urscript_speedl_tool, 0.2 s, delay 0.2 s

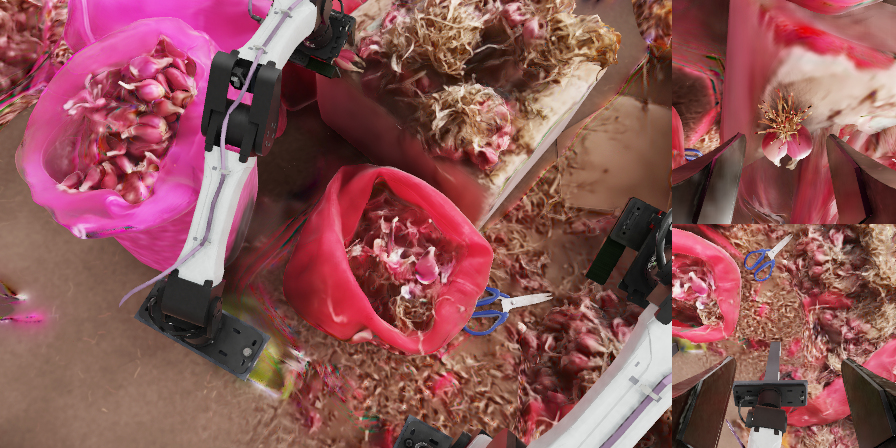R 359 767 191, 24 88 40, 87 -1 -50, 87. L 8 1097 720, 12 96 26, 40 -28 87, 64. Camera 1385, 0 94 33, 100 0 0

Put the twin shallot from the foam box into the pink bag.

speedl(in_tool([0.000, 0.000, 0.000, 0.00, 0.00, 0.00]), a=5) # right
rq_move(0) # right
speedl(in_tool([0.000, 0.000, 0.000, 0.00, 0.00, 0.00]), a=5) # left
rq_move(107) # left
